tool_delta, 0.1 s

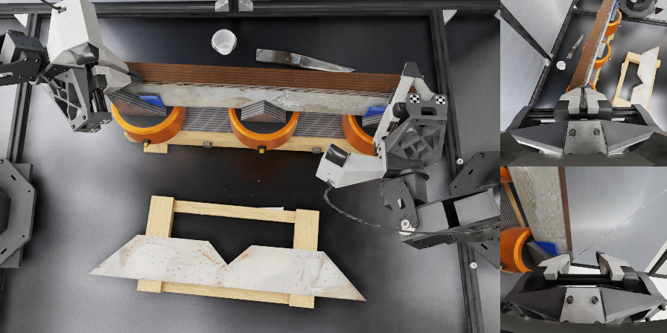R 206 576 277, 6 16 99, 0 -99 16, 55. L -177 593 293, 63 73 25, 29 8 -95, 0. Camera 805, -1 97 26, 100 1 0

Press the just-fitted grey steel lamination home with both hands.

R502492500499501500501 L490504510499497501500
